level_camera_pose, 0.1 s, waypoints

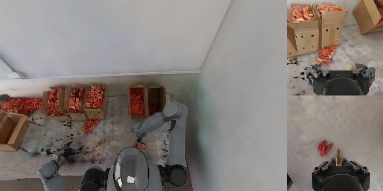R -20 1382 415, 0 100 1, 43 -1 90, 16. L -526 1254 357, 27 57 78, 95 0 -33, 102. Camera 1446, 0 83 55, 100 -1 0
R495846354500600501543499590016 L369813339527557578595500467102

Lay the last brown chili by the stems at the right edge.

R495846354500600500542500591016
